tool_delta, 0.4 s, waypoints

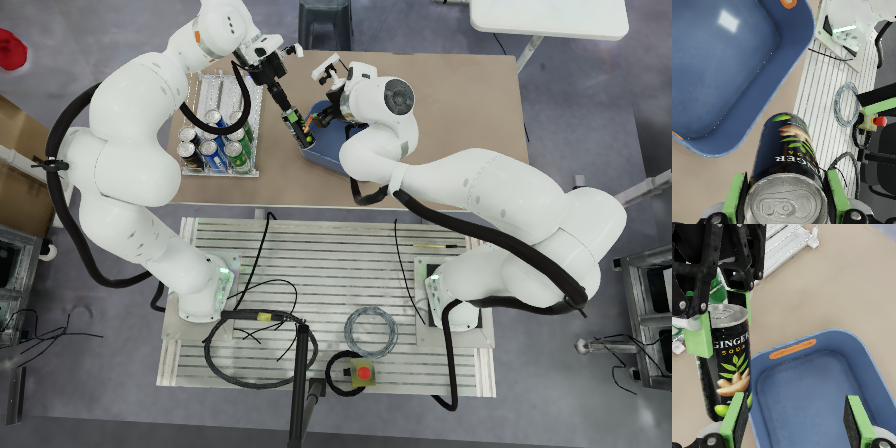R -26 907 601, -44 78 44, 71 0 71, 66. L -123 941 601, 47 71 -52, 24 -67 -70, 53. Camera 1155, 0 96 29, 100 0 0

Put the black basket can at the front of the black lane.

R497500493499498501501 L447508507511494507460
